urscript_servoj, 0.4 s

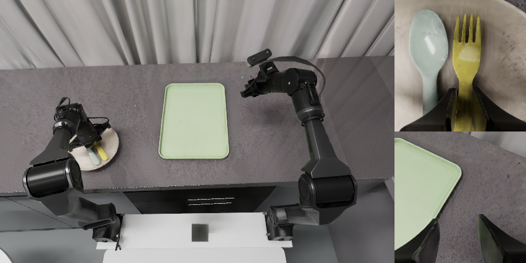R joints 6 79 -84 18 57 -30, 376 -204 221, 65 29 -71, 48 -87 8, 36. L joints 16 85 -58 0 61 -24, 266 366 18, 8 6 -99, 63 -78 1, 14. Camera -176 -26 798, 54 1 -84, 0 -100 -1
servoj([0.0966, 1.3784, -1.4726, 0.3100, 0.9935, -0.5221]) # right
rq_move(163) # right
servoj([0.2785, 1.4755, -1.0046, 0.0069, 1.0712, -0.4269]) # left
rq_move(220) # left

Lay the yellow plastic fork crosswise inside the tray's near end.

rq_move(162) # right
servoj([0.2895, 1.3962, -1.0545, -0.0072, 1.1632, -0.4053]) # left
rq_move(233) # left
